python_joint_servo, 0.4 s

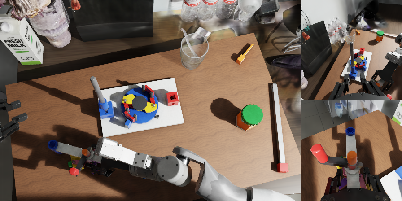R joints 9 20 -52 -105 14 34 9, 343 140 145, 41 77 -49, 88 -47 0, 47. L joints -95 87 100 -98 -71 7 -60, 422 243 390, 32 -87 -38, -94 -34 0, 24. Camera 169 19 1042, 31 -7 -95, -23 -97 0
right.servo_j([0.153, 0.342, -0.909, -1.836, 0.252, 0.597, 0.159])
right.gripper.move(0.047)
left.servo_j([-1.656, 1.526, 1.739, -1.708, -1.234, 0.129, -1.049])
left.gripper.move(0.024)

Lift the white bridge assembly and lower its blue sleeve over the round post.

right.servo_j([0.170, 0.314, -0.920, -1.793, 0.246, 0.585, 0.161])
right.gripper.move(0.048)
left.gripper.move(0.025)
